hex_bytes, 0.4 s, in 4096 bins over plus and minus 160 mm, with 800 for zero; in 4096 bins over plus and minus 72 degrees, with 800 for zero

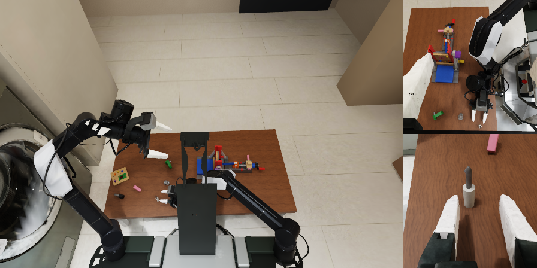R -220 1133 394, -96 25 12, 13 -1 99, 39. L -133 640 411, 89 46 1, 1 0 -100, 101. Camera 1455, -2 82 57, 100 2 0

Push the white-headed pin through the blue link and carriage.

7B77E09047A78038179C2800800800800800800000
